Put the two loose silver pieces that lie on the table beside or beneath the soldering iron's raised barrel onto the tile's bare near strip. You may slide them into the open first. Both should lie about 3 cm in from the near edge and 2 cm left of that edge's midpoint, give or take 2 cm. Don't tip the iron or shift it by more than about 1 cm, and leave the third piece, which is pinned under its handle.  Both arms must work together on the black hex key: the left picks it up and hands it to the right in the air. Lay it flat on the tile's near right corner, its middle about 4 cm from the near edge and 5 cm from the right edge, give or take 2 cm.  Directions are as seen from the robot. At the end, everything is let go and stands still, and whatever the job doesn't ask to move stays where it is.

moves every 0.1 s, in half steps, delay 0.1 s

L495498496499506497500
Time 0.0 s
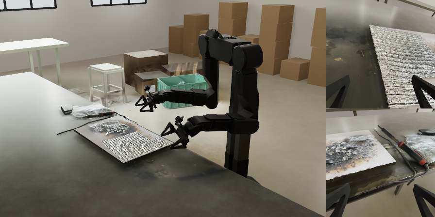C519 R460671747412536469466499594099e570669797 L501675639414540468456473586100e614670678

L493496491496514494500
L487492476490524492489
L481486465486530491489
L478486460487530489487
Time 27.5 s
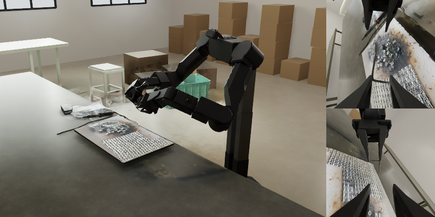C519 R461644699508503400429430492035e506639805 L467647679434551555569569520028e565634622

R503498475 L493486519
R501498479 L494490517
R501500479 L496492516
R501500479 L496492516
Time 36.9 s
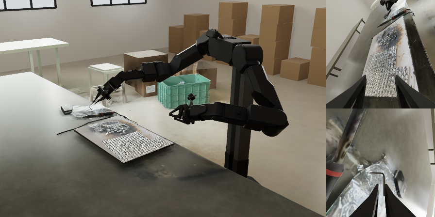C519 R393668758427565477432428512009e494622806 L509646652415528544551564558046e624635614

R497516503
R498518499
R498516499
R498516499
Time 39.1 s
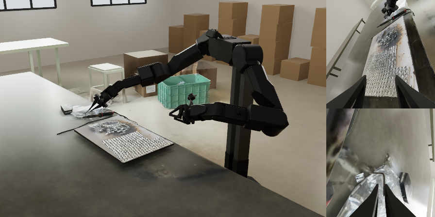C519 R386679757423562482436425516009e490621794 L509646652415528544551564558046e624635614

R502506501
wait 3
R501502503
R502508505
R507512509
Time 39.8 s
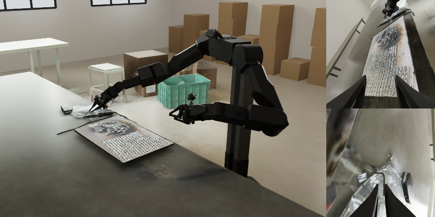C519 R386680757423562482436425516009e490621793 L509646652415528544551564558046e624635614

R511514510
R514512509504500499491
R518512509
R517506511506498502491
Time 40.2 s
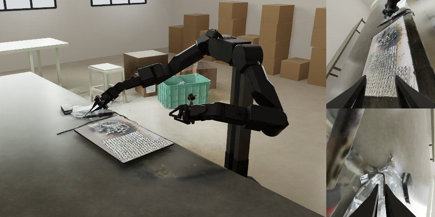C519 R388681756423562483436424514009e491623794 L509646652415528544551564558046e624635614

R517504511506498502491
R512506509
R506506506
R505506508
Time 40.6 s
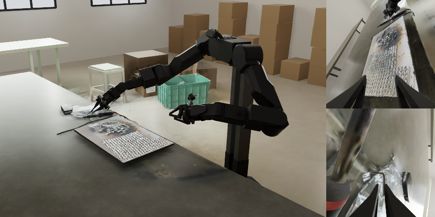C519 R390681757423561483437423512009e492625796 L509646652415528544551564558046e624635614

R505506508
R504506508
R505508510
R504508512
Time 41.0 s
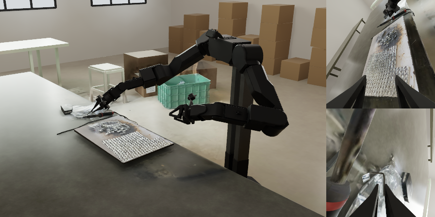C519 R389680756423561483437423512009e492625796 L509646652415528544551564558046e624635614

R505508510
R504508512
R505508510
R504508512
R505508510
R504508512
R504508512
R504508512
R504508512
R504508512
R505508510
R504506506
R504506501
R504504501
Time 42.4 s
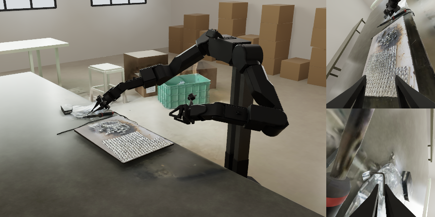C519 R390681757423561483437423512009e492624796 L509646652415528544551564558046e624635614

R504506501
R503504503
R503504503
R501504503
R498504499509498499491
R494504498518496498491
R495502496520494497491
R496502499520496497491
R500502494516496497491
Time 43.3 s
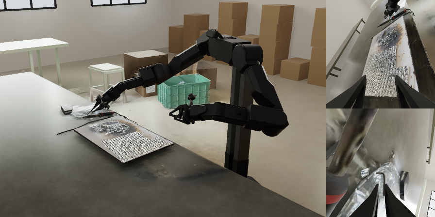C519 R389680759423563489437423500009e491623796 L509646652415528544551564558046e624635614

R502504490510498497491
R505504491
R508504490
R510502489
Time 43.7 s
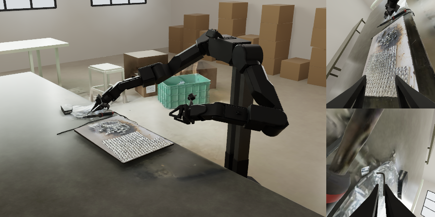C519 R389680758424564491436423496009e491622795 L509646652415528544551564558046e624635614

R514504490
R517504489
R515504495
R508504501
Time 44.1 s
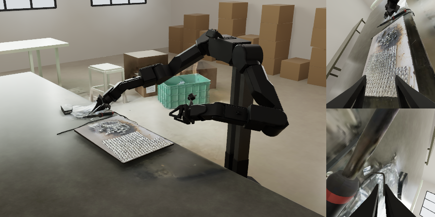C519 R392680756424564491436423495009e491623796 L509646652415528544551564558046e624635614

R506504500
R504504501
R504504501
R503504503
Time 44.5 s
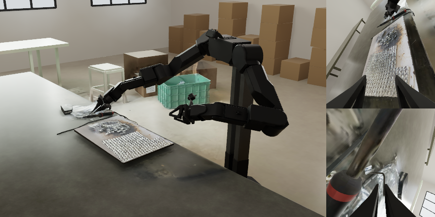C519 R392680756424564491436423494009e492624797 L509646652415528544551564558046e624635614

R503504503
R503504503
R501504503
R501504503
R501504503
R502504501
R501504503
R502504501
R502504501
R502504501
R502504501
R501504503
R502504501
R502504501
R502504501
R502504501
R502504501
R502504501
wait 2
R502504501498500499491
R501502498494502498491
R501504498491504495491
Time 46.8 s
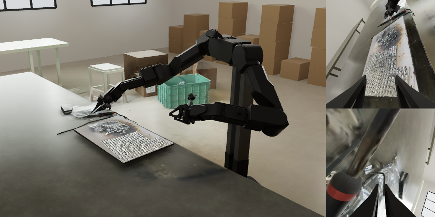C519 R392680756424564490436423498009e492624797 L509646652415528544551564558046e624635614

R501502496488506493491
R501502498486508491491
R498504499486508491491
R497504497484510490491
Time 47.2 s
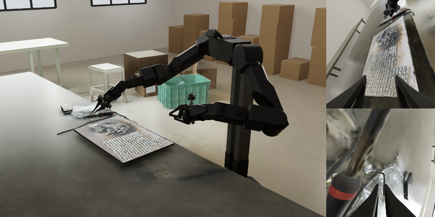C519 R392680756427567487432427508009e492624797 L509646652415528544551564558046e624635614

R498504495483510488491
R500504489485508488491
R500504487484508490491
R501504485486506491491
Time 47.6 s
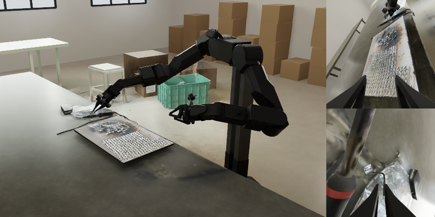C519 R392680757430570483429433521009e492624797 L509646652415528544551564558046e624635614

R501504485488506491491
R502504484492504493491
R501504485493502495491
R501504485
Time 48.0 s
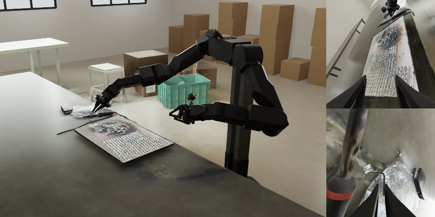C519 R392681757432571482427437527009e492624796 L509646652415528544551564558046e624635614

R501504485
R501504485
R501504485
R501504485
R501504485
R501504485
R501504485
R502504484498500495491
R501502479496502492491
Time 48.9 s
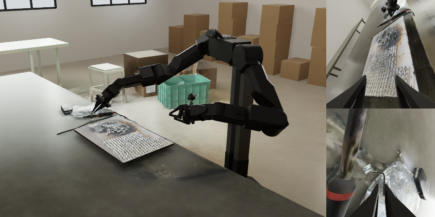C519 R392681757432571481427438528009e492624796 L509646652415528544551564558046e624635614

R502502477496502492491
R503502475496500494491
R502502477494500494491
R501502479494502494491
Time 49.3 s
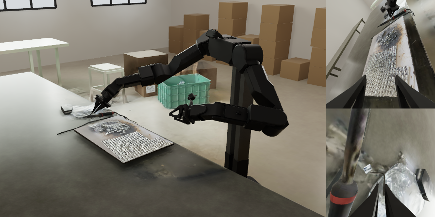C519 R392681755435573480425441531009e491623794 L509646652415528544551564558046e624635614

R502502477496502492491
R501502475496500492491
R501502475494500494491
R502502477494502494491
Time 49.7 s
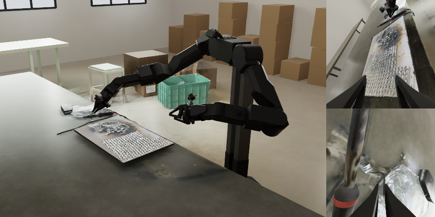C519 R392681753437575479424445533009e490622793 L509646652415528544551564558046e624635614

R503502480496502494491
R502500477496500492491
R501500479498500495491
R502502484
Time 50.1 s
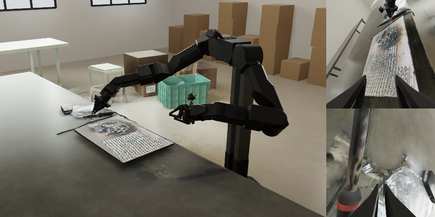C519 R393681752439576478422448536009e489621792 L509646652415528544551564558046e624635614

R501500485
R500500487
R500500487
R500500487
R500500487
R500500487
R502502490
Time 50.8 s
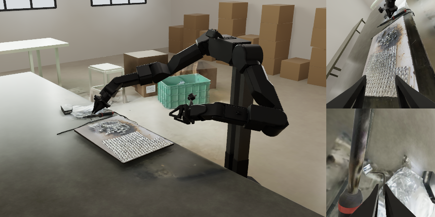C519 R393681751439576478422448536009e489620791 L509646652415528544551564558046e624635614

R500500494
hold
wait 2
R498490510501498503491
R497480520504498508491
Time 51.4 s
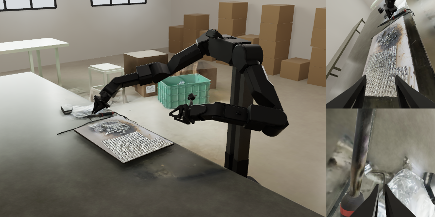C519 R393681750440576477422449536009e489621791 L509646652415528544551564558046e624635614

R497462531500502511491
R495444538495504513491
R492414540490506516491
R493392531488508517491
